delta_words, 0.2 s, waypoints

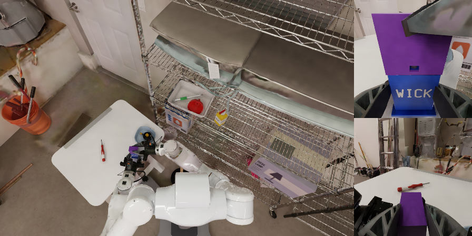R -280 1207 451, -97 21 8, 8 2 100, 31. L -282 1285 450, 8 35 93, 100 2 -9, 54. Camera 1297, -1 87 49, 100 1 0

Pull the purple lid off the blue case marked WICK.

R up 16 tipaway 0 close 31 L right 0 tipnear 1 close 41
